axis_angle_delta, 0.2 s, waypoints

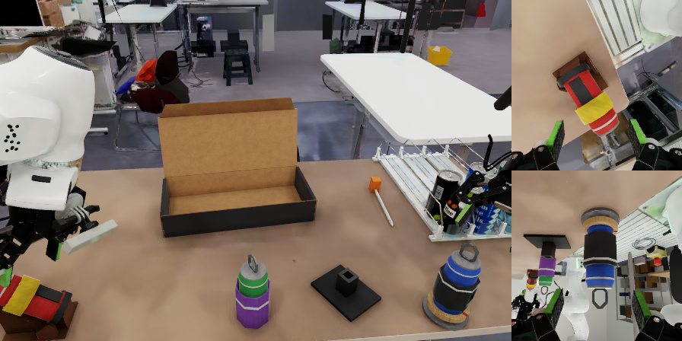R 288 -374 147, -43 66 -62, -84 -54 1, 84. L 290 378 134, -10 36 -93, -86 44 27, 76. Camera -149 53 564, 85 -7 -52, -8 -100 0

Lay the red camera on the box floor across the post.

right position: 0.0 0.0 0.0; rotation: 0.87 -0.48 0.12 0.4; gripper: 8.4
left position: -0.1 0.5 0.2; rotation: -0.25 -0.42 0.87 17.3; gripper: 7.6
